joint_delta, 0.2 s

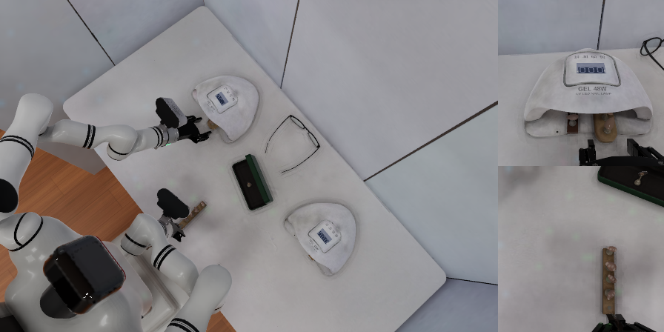R joints 73 125 -152 -83 46 81 96, 194 40 50, 15 2 -99, 14 -99 0, 6. L joints -28 -89 147 78 -2 -34 -84, 452 239 42, 65 -7 -76, -10 -100 1, 48. Camera 316 -148 1335, 13 15 -98, 76 -64 0

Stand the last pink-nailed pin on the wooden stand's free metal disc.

R511496496501508495503494 L500500500500500500500501
